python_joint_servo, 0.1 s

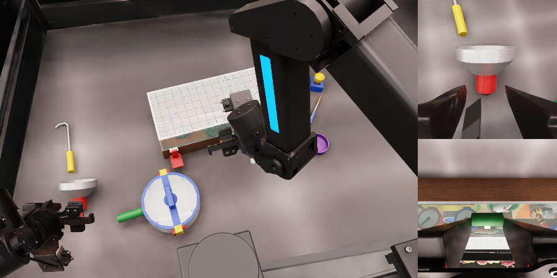R joints 28 159 50 60 16 20, 363 -113 92, 67 3 -74, -5 100 0, 38. L joints 19 164 38 67 22 -155, 290 283 62, 55 -20 -81, -23 -97 9, 48. Camera 32 38 713, 47 -11 -88, -24 -97 0
right.servo_j([0.482, 2.780, 0.866, 1.043, 0.285, 0.343])
right.gripper.move(0.038)
left.servo_j([0.327, 2.865, 0.661, 1.171, 0.385, -2.703])
left.gripper.move(0.048)

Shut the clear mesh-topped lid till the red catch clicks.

right.servo_j([0.472, 2.779, 0.873, 1.005, 0.249, 0.343])
right.gripper.move(0.058)
